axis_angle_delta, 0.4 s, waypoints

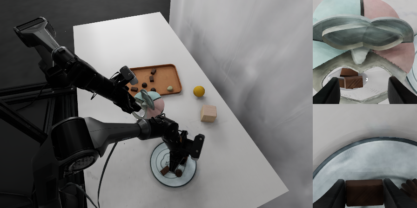R 447 -285 33, 30 -29 -91, -66 -75 2, 35. L 316 -70 178, 56 -7 -82, 19 -96 21, 45. Camera 282 -425 681, 18 54 -82, 95 -32 0

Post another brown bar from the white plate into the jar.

right position: -5.7 7.4 11.7; rotation: 0.25 0.00 0.97 15.6; gripper: 2.5
left position: -2.2 10.2 -2.3; rotation: 0.42 0.33 -0.85 20.2; gripper: 3.9
